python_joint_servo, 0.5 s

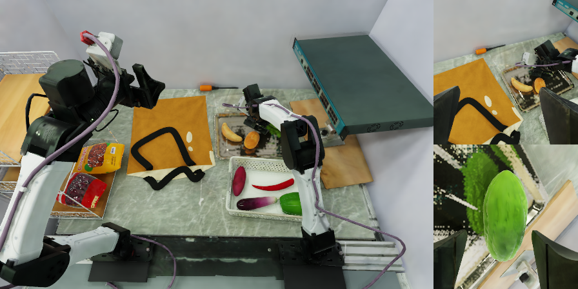R joints 20 137 107 -36 25 -45, 527 -226 39, 51 -28 -81, 68 -45 58, 73. L joints -20 66 93 -36 5 -7, 311 171 465, 90 -41 -13, -40 -91 12, 88. Camera -150 -24 888, 55 3 -84, 2 -100 -2
right.servo_j([0.342, 2.383, 1.870, -0.628, 0.440, -0.778])
right.gripper.move(0.073)
left.servo_j([-0.356, 1.156, 1.628, -0.626, 0.080, -0.118])
left.gripper.move(0.088)

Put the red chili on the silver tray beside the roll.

right.servo_j([0.383, 2.142, 1.719, -0.843, 0.286, -0.884])
right.gripper.move(0.068)
